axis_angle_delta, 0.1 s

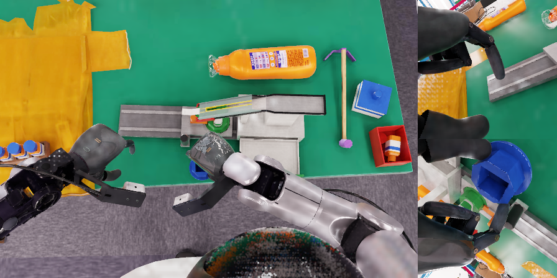R 306 26 69, 10 11 -99, 70 70 15, 49, tips 25 115 129, 35 137 156, 23 95 76, -2 102 77, -25 106 74. L 309 205 133, 0 -16 -99, -85 52 -9, 46, tips 48 -118 122, 49 -138 149, 20 -97 66, 0 -104 68, -17 -108 66. Camera 145 9 985, 24 0 -97, -1 -100 0

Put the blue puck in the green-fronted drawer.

right position: 1.0 -6.3 2.4; rotation: -0.09 -0.07 0.99 6.0; gripper: 4.3; middle: 0.0 0.0 0.0; ring: 0.0 0.0 0.0
left position: 0.0 0.0 0.0; rotation: -0.95 0.30 0.01 0.1; gripper: 5.0; thumb: 0.0 0.0 0.0; index: 0.0 0.0 0.0; ring: 0.0 0.0 0.0
